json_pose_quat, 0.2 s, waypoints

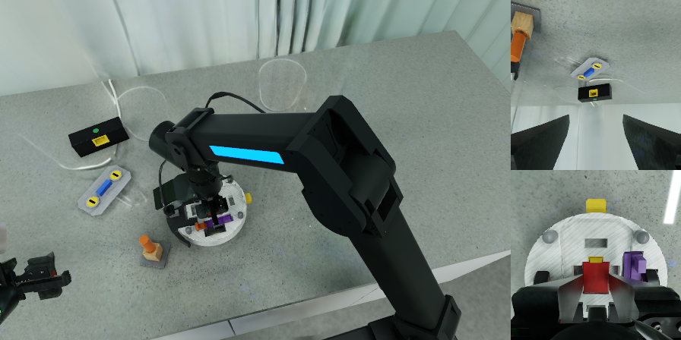R 339 18 79, 1 -1 -100, -100 -2 -1, 29. L 249 302 213, 71 -6 -70, 9 100 1, 54. Camera 28 15 713, 50 -15 -85, -26 -96 1
{"right": {"position": [0.339, 0.018, 0.079], "rotation": [0.001, 0.715, -0.699, 0.006], "gripper": 0.029}, "left": {"position": [0.249, 0.302, 0.213], "rotation": [0.386, 0.045, 0.921, -0.015], "gripper": 0.054}}

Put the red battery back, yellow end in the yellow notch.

{"right": {"position": [0.339, 0.018, 0.077], "rotation": [0.002, 0.715, -0.699, 0.002], "gripper": 0.000}, "left": {"rotation": [0.386, 0.044, 0.921, -0.015]}}
